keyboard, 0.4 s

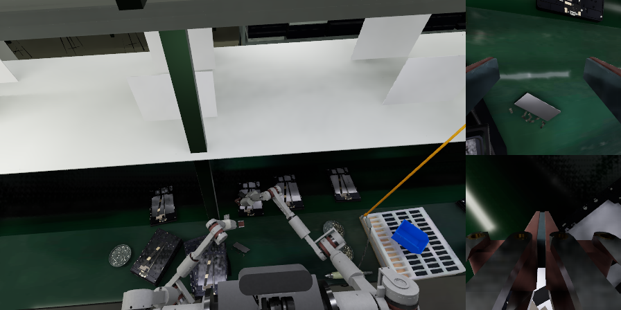R -17 1328 716, -48 81 35, 59 0 81, 0. L -29 1248 519, 30 90 33, 94 -33 5, 78. Camera 1355, -3 78 63, 100 3 0

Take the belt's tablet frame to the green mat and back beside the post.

R> d2 s1
